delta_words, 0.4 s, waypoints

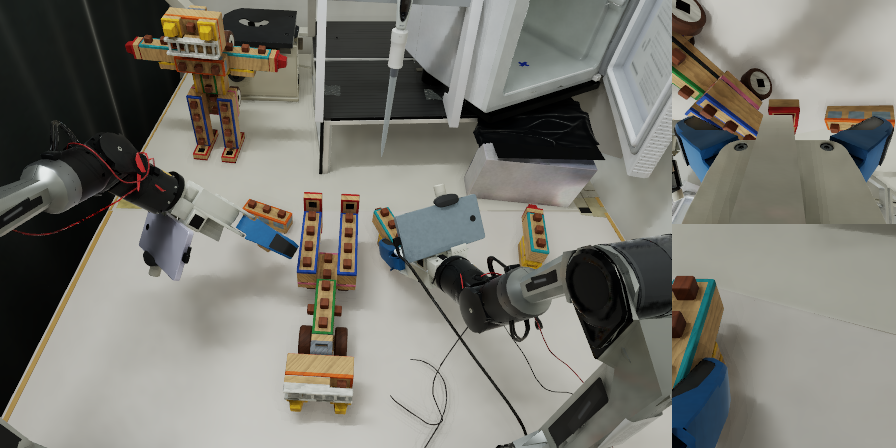R 141 664 546, -32 49 81, 93 0 36, 29. L -89 607 501, 58 80 18, -65 32 69, 29. Camera 705, 4 75 66, 100 -5 0

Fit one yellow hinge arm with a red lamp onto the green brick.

R left 10 up 77 away 12 tipaway 11 ccw 8 tipright 7 close 29 L right 11 up 64 near 8 tipnear 16 ccw 17 tipright 16 close 29
